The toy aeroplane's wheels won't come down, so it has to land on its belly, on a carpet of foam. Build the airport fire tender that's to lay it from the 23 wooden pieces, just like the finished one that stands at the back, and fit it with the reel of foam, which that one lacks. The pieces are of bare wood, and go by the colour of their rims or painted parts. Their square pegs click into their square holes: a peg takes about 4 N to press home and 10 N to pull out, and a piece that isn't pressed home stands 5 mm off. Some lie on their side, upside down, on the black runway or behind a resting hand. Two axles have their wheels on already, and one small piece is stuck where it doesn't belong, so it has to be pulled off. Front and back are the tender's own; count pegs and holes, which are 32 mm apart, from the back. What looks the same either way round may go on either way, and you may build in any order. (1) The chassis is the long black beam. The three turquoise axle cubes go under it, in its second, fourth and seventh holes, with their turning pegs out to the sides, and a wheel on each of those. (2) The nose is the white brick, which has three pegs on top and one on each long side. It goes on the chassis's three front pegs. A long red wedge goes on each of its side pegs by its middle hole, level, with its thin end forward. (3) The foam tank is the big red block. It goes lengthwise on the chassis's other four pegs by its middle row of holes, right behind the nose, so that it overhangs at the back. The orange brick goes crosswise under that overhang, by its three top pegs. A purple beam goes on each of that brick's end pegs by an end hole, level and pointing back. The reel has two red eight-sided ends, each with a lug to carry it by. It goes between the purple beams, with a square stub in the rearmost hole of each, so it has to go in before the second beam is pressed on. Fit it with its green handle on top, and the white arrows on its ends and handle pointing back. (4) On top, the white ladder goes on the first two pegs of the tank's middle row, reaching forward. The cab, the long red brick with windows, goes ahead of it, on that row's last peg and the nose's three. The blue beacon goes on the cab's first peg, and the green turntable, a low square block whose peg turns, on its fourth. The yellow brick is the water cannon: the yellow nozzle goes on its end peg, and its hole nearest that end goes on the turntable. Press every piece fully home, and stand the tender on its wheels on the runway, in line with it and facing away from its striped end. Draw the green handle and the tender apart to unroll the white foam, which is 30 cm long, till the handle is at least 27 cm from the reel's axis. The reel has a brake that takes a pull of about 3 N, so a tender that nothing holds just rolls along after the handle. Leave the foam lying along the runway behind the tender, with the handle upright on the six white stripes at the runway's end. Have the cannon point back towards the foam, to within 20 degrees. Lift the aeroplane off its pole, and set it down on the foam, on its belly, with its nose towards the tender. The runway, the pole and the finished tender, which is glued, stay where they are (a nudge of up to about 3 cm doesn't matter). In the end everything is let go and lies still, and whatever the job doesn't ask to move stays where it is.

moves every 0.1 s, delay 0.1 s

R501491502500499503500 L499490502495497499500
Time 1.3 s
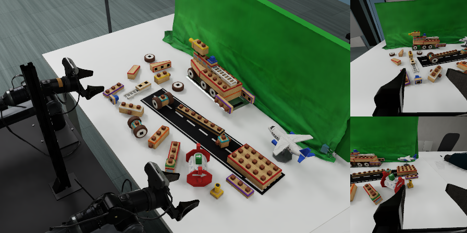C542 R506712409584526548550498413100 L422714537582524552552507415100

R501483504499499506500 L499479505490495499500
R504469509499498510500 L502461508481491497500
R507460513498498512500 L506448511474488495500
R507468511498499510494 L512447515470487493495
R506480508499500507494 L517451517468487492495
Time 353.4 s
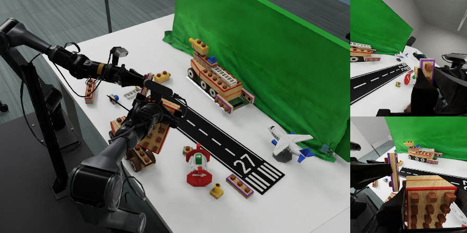C542 R486690472520550585591522466095 L474679488596508474482450415031

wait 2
L501499501
L501498502500501500490
L503499500
L505501499
L505502500
L506503500
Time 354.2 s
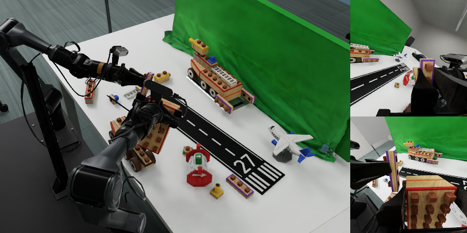C542 R486690472520550585591522466095 L474677487596507473480450416031

L506505500500500501490
L505505500
L504505500
L504505501
L504505501
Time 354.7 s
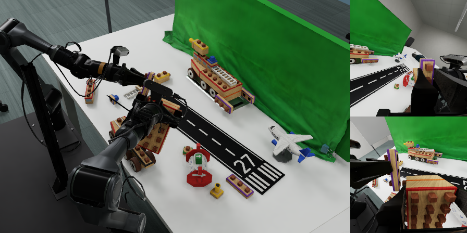C542 R486690472520550585591522466095 L475677487596507473480450416031

L503505501
L502504501
L502503501
L501502501
hold
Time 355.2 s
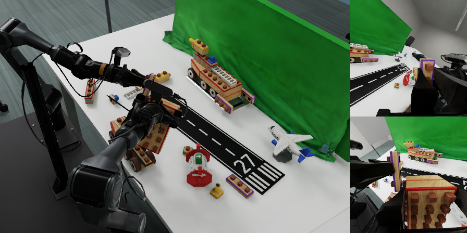C542 R486690472520550585591522466095 L476678487596508473480450416031

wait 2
L497499503
L495498504
L494498505500499500490
L496499502
L500503499
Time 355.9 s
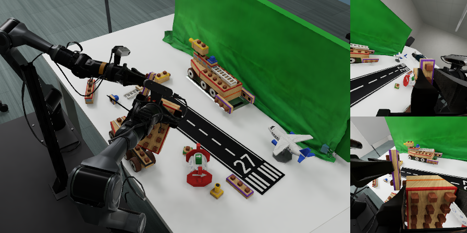C542 R486690472520550585591522466095 L476677488596507473480450416031

L500504499
L501504498
L501504496
L501504496
L500502496
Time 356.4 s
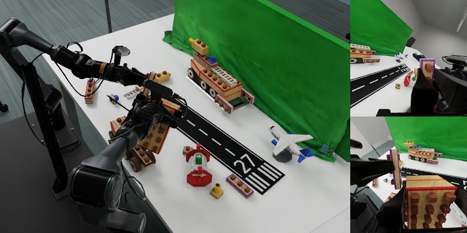C542 R486690472520550585591522466095 L476678489596507474481450416031

L500501497
L500501497
L499501497
L499500497
hold
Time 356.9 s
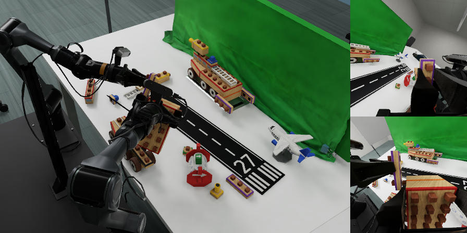C542 R486690472520550585591522466095 L476678488596508474481450416031

hold
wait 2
L501501500
L503501500
L503501499
L503501499
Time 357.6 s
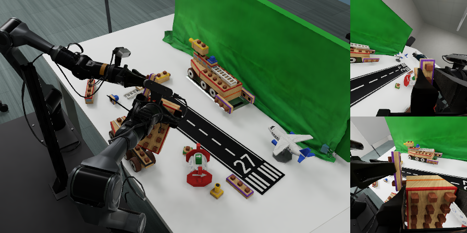C542 R486690472520550585591522466095 L476679487596508474481450416031

L503499499
L503500499
L502500500
hold
hold
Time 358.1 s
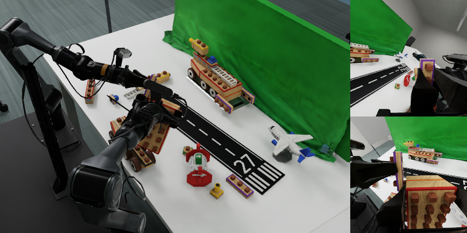C542 R486690472520550585591522466095 L477679487596508474481450416031

hold
R498499501 L504501499
R497498502501499500490 L506502498
R495496502 L507502498
R493494503502498501490 L506502498500501500490
R492493504503498502490 L505501498
R489492505503497501490 L505501498
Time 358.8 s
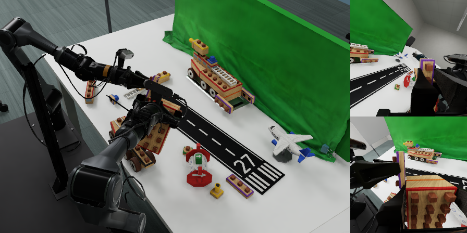C542 R486690472520550584591522465095 L479679486596508473481450416031

R488491505503497501490 L504502498
R488491505503497501490 L504502498
R487490505503496500490 L504502498
R487490505503496500490 L504502498
R487490505503496499490 L503502498
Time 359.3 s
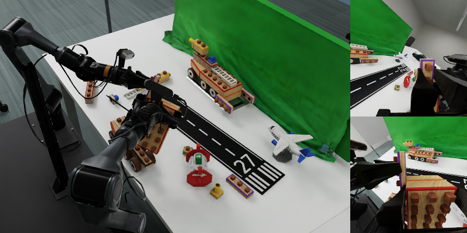C542 R486690472520550584590524464095 L479679486596507473480450416031

R488490505503495499490 L503502498
R488490505503495499490 L503502498
R488490505503495498490 L503502498
R488490505503495498490 L503503498
R488490505503495498490 L503503498
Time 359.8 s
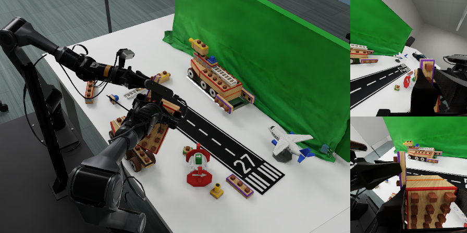C542 R486690472520550584590525464095 L479679486596507473480450415031

R488490505503495498490 L503503498
R488490505503495498490 L503503498
R488490505503495498490 L503503498
R487490505503495498490 L503503498
R488490505503495498490 L503503498
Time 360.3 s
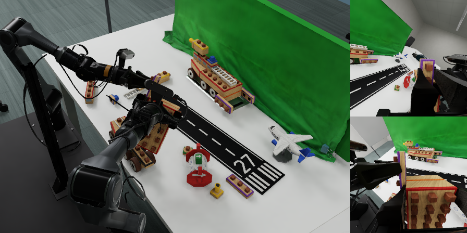C542 R486690472520550584590526464095 L480679486596507473480450416031

R488490505503495498490 L503503498
R488490505503495498490 L503503498
R488490505503495498490 L503503498
R490492504502496498490 L502502499
R493494503502497499490 L501501499
R495495502501498499490 L501501500
R497497502 L500501500
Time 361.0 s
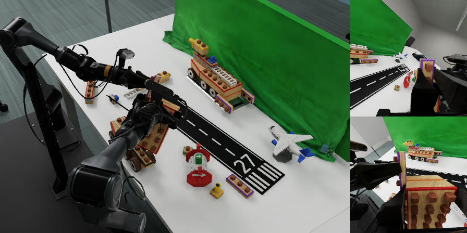C542 R486690472519550584590526464095 L480679486596507473480450416031

R499498501501499500490 L499500501
R501500500500500500490
hold
hold
L499500501500500500523
